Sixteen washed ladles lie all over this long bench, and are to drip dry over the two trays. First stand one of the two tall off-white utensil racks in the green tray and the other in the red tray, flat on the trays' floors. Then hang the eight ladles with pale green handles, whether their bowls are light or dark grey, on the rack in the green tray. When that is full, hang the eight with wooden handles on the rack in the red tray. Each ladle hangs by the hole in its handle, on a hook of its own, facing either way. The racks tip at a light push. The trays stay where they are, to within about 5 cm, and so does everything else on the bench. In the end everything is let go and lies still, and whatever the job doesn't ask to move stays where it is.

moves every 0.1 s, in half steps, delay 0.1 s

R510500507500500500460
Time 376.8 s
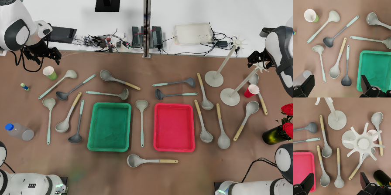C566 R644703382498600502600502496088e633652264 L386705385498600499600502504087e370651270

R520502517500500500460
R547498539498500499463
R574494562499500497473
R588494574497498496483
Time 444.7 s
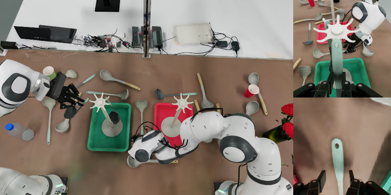C566 R501815325499587550400500497048e592681291 L427725341568572489485498401019e358649233

R492504502 L507512504
R492504502 L506512506
R492504502 L504508505
R494504503 L503504504
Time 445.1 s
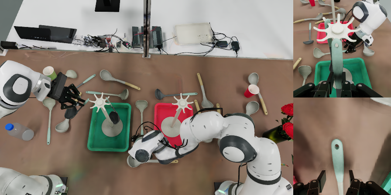C566 R501816325499587550400500497048e592682291 L428726341568573489486499401019e358649233

R494502503
R494502503
R496502503
hold
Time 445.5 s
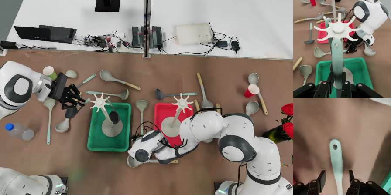C566 R500816325498587550400499497048e592682291 L428727341568573490486500401019e358649233

hold
hold
hold
hold
R502498501501500498460 L514510496
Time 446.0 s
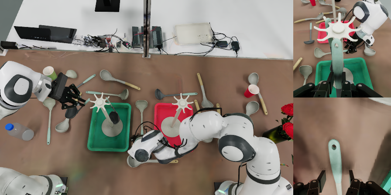C566 R500816325498587550400499497048e592683291 L428727341568573490486500401019e358649233

R502498501501500498460 L526520493
R502498501501500498460 L524520493
R502498501501500498465 L516518495
R502498501501500498475 L507510499
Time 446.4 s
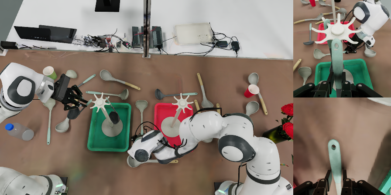C566 R500816325498587550400499497022e592683291 L431728341568572490486500401019e358649234

R502498501501500498481 L502506501
R502498501501500498481 L502506501
R502498501501500498481 L502506501
L502506501
L502504501
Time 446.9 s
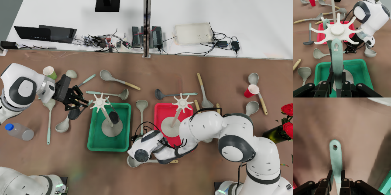C566 R500816325498587550400500497019e592683291 L431729341568572490486500401019e358649234

hold
hold
hold
hold
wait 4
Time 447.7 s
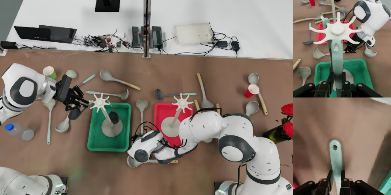C566 R500816326499586550400500497019e592683291 L432730341568573490486500401019e358649234

hold
hold
hold
R500462500497502501490 L500498500500502500518
R498422499497506501490 L498498499500502500518
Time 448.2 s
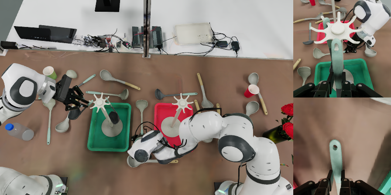C566 R500816326499587550400500497019e592682291 L432730341568573490486500401019e358649234

R495378497490520502490 L498498499500500500518
R496346498486532501490 L498498499500500500510
R495364497476548503490 L495494502
R495394497469560506490 L491492504
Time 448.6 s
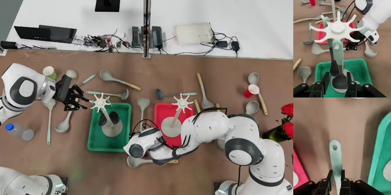C566 R498801325504589544400500509019e595677288 L431730341568573490486500401037e358649234

R493400496462566512490 L481496519501496507500
R493396496458568516490 L472504532501494512500
R490380502455570521490 L457536572500484525500
R488368505457572525490 L447570608500474538500
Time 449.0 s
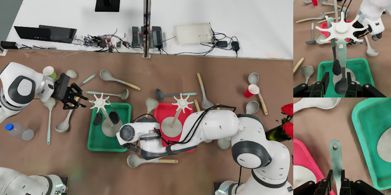C566 R496784323511596524409500540019e598673286 L429729344567574493488501401037e359649235

R485362508460574529490e545474497 L444598636498468546511
R482362509463574532490 L446614648497466548511
R478364511469576533490 L448622654494466549507
R478364516471576534490 L449624656494464546500
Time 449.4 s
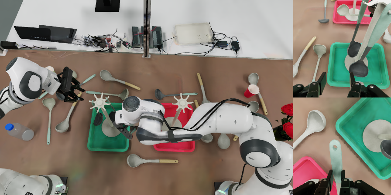C566 R492764323499600500428499570019e604670286 L421741361552585503503501400048e364648246

R473370524477578535490 L449624656492462545500
R467374532481580535490 L451624657490462545500
R462380541486582535490 L452626655488460544500
R460386545490582536490 L452628655489460542500
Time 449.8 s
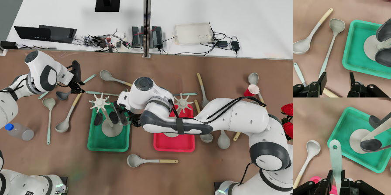C566 R487744325479597490459500591019e610666283 L413759381532595507522500402047e371651267

R461398547495580536490 L452632655487458541500
R464408547497576535490 L450634655487458541500
R472438540498564529490 L447636655486456540500
R480464533500552521490 L447636651483456541500
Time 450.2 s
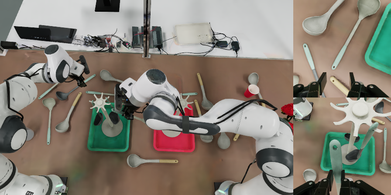C566 R477727331458591497494500600019e612662279 L406778400513599505541499409047e377662290

R489490526502536513490 L451628635480458537500
R494506524502526508490 L456620626481460535500
R501512523503518504490 L465602604484468530500
R504514522504514502490 L469584588488474527500
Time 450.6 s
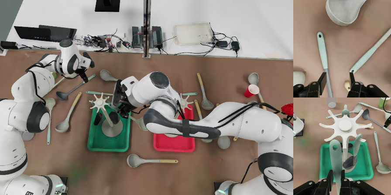C566 R473724332452587503509501600019e612660276 L400798417500600496560497420047e383682310

R505510521504512502490 L477562565493482521500
R506508519504510502490 L480542546497488519500
R509508518504510500490 L484522530499494515500
R509508518503510499490 L483506518498496512500
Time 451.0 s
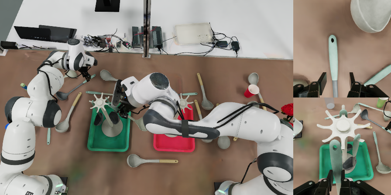C566 R473724333451587504511502599019e612660276 L398809425495600492567497426047e385699319

R509508518503508499490 L485496512498498512500
R509508518504508500490 L483490507499498511500
R509506516504506500490 L484490505499498511500
R508504511504506500490 L483492502499498511500
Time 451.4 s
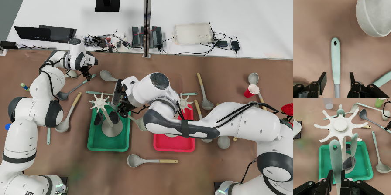C566 R473725334451587505513502599019e612660276 L398810427494599491567497426047e385702321

R508502506 L484494501499498511500
R505500503 L488496501500498509500
R506498501 L493498501501500507500
R504498500
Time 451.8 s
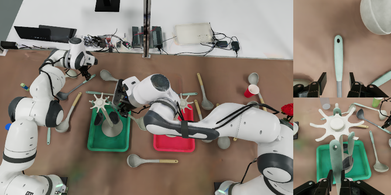C566 R474725335451587507515500599019e612660276 L396809427491599491568499427047e385703321

hold
hold
hold
hold
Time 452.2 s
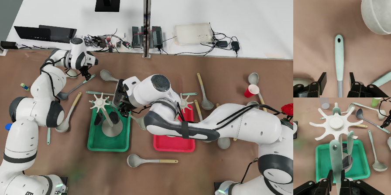C566 R474725335451587508516499599019e612660275 L396809427489599491568501426047e386703321

hold
R497500496
R497500496
R497500496
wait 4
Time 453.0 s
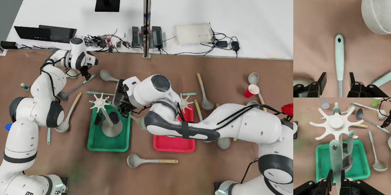C566 R474725335451587508515500599019e612660275 L396809427489599491568501426047e386703321

R495504502 L504516500
R489510503 L508530502
R488512505 L510542503
R486512506 L511548506
R486510504 L511540510
R486506504 L509532516
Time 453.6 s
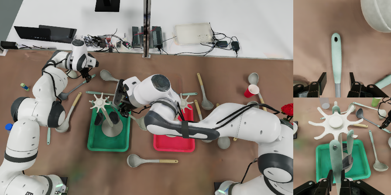C566 R474726335451587507515500599019e612660276 L396814425488599489568500426047e387705322

R489504503 L509520516505500496500
R489502503 L508512515505500496500
R489502503 L507508517506500497500
R489502503 L507506517506500497500
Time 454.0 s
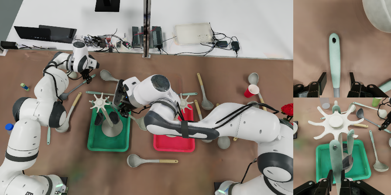C566 R474727335451587507515500599019e612660276 L396817425488599488567500426047e387707322

R491500504 L507506517506500497500
R494498506 L506506514505500496500
R497496505 L506506514505500496500
R500496504 L505506512
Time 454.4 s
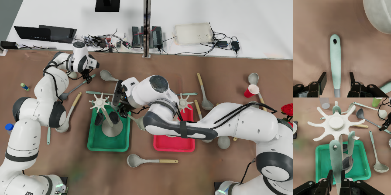C566 R473727335451587508515500599019e611661277 L396817426488599490567500426047e387707322

L504504509
L503502506
R502502496
R502502496
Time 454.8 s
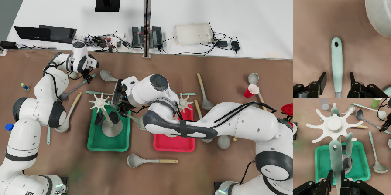C566 R472727336450586508515500599019e611661277 L396818427489599491567500426047e386708322

R504502497
R504502497
R504502497
R505502498
R503500499
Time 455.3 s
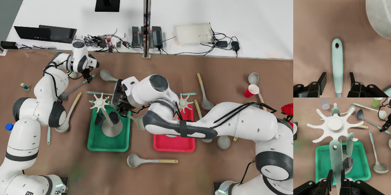C566 R472727336451587508515500599019e611661277 L397818427490599491567500426047e386708322

hold
hold
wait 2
R488510501 L499500497500500500460
R476522503 L499500497500500500460
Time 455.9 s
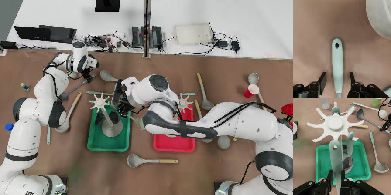C566 R472727336451587508515500599019e611661277 L397818427490599491567500426045e386708323

R476520503 L499500497500500500460
R477516501 L499500497500500500466
R483508502 L499500497500500500476
R488502505 L499500497500500500481
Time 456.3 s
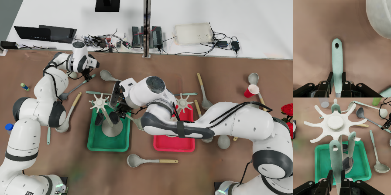C566 R471730335452587508515500599019e609662278 L397818427490599491567500426019e386708323

R491500504 L499500497500500500481
R492498502 L499500497500500500481
R493500501
R493500501
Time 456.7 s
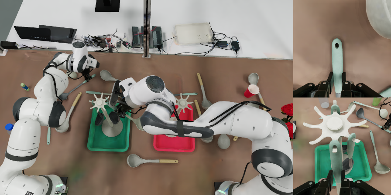C566 R470730336452587508515500599019e609663279 L397818427490599491567500426019e386708323

R495500502
hold
hold
hold
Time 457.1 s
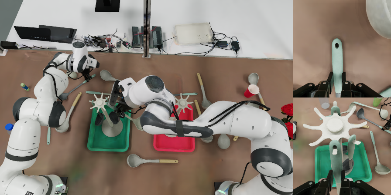C566 R469730336451587507515500599019e609663279 L397818427490599491567500426019e386708322

hold
hold
hold
hold
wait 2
